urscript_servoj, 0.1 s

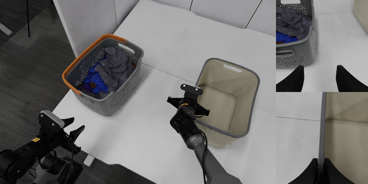R joints 42 115 -90 -53 44 70, 462 -44 201, 74 -1 -67, 4 -100 6, 7. L joints 4 14 -37 -12 61 13, 138 275 302, 84 -13 -53, -18 -98 -3, 41. Camera 5 -28 942, 46 23 -86, 45 -89 0
servoj([0.7417, 2.0004, -1.5737, -0.9271, 0.7604, 1.2237]) # right
rq_move(238) # right
servoj([0.0674, 0.2491, -0.6431, -0.2037, 1.0634, 0.2217]) # left
rq_move(149) # left

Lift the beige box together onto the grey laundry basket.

servoj([0.7253, 1.8670, -1.3910, -0.9350, 0.5869, 1.1437]) # right
rq_move(255) # right
servoj([0.0085, 0.4357, -0.7430, -0.2658, 0.9790, 0.2917]) # left
rq_move(154) # left
